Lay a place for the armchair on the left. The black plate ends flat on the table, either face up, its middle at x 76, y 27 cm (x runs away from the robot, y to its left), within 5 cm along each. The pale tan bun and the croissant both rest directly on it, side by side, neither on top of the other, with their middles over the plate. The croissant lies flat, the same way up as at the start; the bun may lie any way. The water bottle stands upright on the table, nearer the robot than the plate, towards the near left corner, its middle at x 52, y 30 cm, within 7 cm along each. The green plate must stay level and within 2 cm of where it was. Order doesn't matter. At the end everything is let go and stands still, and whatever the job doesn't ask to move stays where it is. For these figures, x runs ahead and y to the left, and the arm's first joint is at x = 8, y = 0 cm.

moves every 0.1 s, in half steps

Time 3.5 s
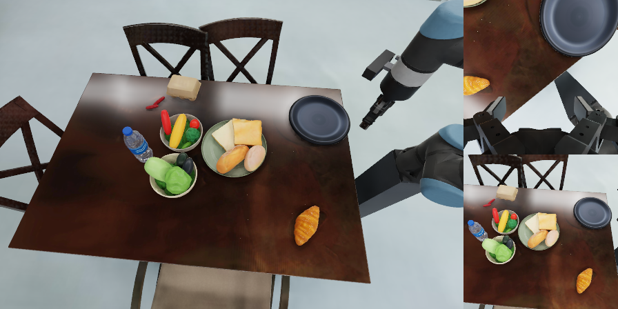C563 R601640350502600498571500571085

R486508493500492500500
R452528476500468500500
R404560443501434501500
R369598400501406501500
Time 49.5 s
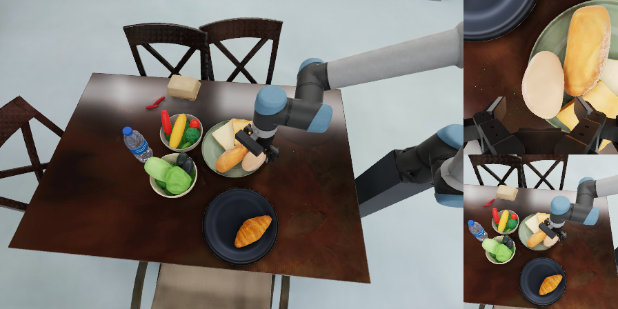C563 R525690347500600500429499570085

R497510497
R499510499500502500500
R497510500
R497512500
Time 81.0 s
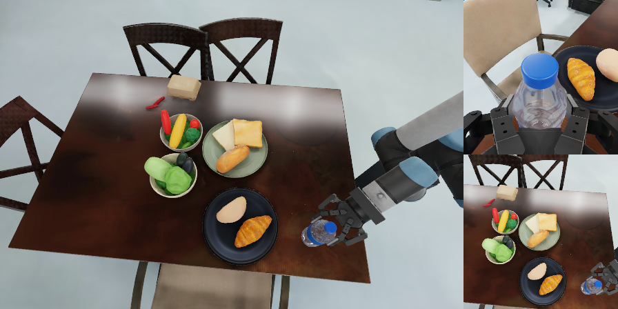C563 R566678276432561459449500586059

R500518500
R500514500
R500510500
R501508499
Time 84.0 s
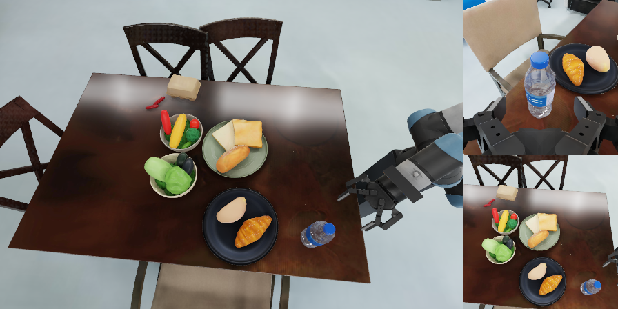C563 R583666286432561459449500586085

hold
hold
hold
hold
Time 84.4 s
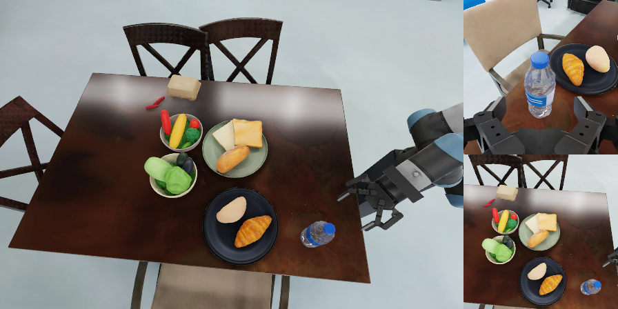C563 R583666286432560459449500586085

done
